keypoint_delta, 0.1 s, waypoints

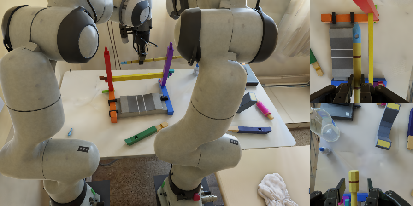R 257 601 917, 25 97 1, 18 -3 -98, 43. L -22 660 870, 2 100 0, -19 0 98, 15. Camera 922, 5 74 67, 100 -7 0

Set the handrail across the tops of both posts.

R500501501502499495500499503 L483498487502500488497500516
